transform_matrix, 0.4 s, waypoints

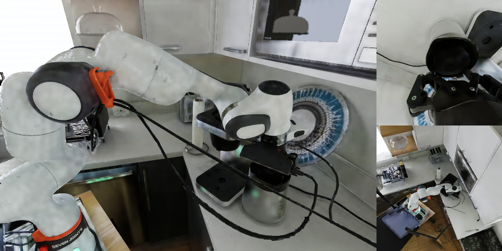R 601 -393 171, 38 1 -93, -9 100 -2, 87. Camera 26 -571 601, 61 66 -44, 72 -69 -2
matrix: -0.922 -0.092 0.375 0.601 -0.094 0.995 0.012 -0.393 -0.374 -0.024 -0.927 0.171; gripper: 0.087

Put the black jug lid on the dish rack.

matrix: -0.893 -0.269 0.361 0.593 -0.248 0.963 0.104 -0.379 -0.376 0.003 -0.927 0.170; gripper: 0.047
